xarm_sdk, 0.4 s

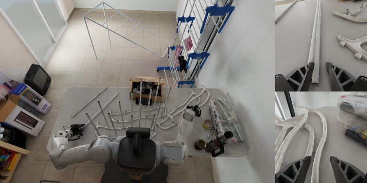R 518 -553 75, 62 -56 -55, -67 -74 0, 36. L 293 510 31, 67 -46 -58, -57 -82 1, 21. Camera -193 -2 1379, 56 2 -83, 6 -100 1
right.set_servo_cartesian([517.6, -552.9, 75.4, 179.8, -56.7, -41.8])
right.set_gripper_position(370)
left.set_servo_cartesian([292.9, 510.3, 30.6, 179.5, -54.5, -34.0])
left.set_gripper_position(218)

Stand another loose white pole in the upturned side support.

right.set_servo_cartesian([517.6, -552.9, 75.2, 179.8, -56.7, -41.9])
left.set_servo_cartesian([294.6, 510.4, 23.3, 179.4, -54.5, -33.9])
left.set_gripper_position(224)
